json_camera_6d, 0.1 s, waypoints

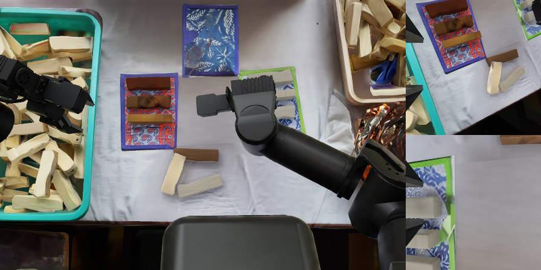R 138 -51 1147, 19 17 97, -8 -98 19, 40. L -262 -42 1002, 41 32 85, -35 92 -17, 54. Camera 1171, 0 -19 -98
{"right": {"position": [0.138, -0.051, 1.147], "rotation": [-0.979, 0.108, 0.171, -0.076, -0.980, 0.185], "gripper": 0.040}, "left": {"position": [-0.262, -0.042, 1.002], "rotation": [0.842, 0.224, -0.490, -0.347, 0.922, -0.175], "gripper": 0.054}}

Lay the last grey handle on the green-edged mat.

{"right": {"position": [0.110, -0.037, 1.105], "rotation": [-0.979, 0.114, 0.168, -0.084, -0.981, 0.174], "gripper": 0.045}, "left": {"position": [-0.263, -0.043, 1.002], "rotation": [0.843, 0.223, -0.490, -0.345, 0.922, -0.175], "gripper": 0.055}}
